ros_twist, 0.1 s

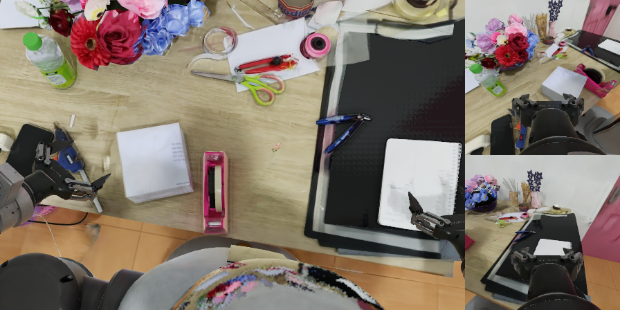R 289 -343 138, 77 21 -61, 26 -97 -1, 102. L 234 345 143, 63 -31 -72, -51 -86 -7, 102. Camera 78 29 984, 24 4 -97, 17 -98 0

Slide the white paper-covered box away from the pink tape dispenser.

right_twist: {linear: {x: 0.000, y: 0.000, z: 0.000}, angular: {x: 0.00, y: 0.00, z: 0.00}}
right_gripper: {position: 0.102}
left_twist: {linear: {x: -0.101, y: -0.173, z: -0.019}, angular: {x: -0.20, y: -0.01, z: 0.00}}
left_gripper: {position: 0.102}
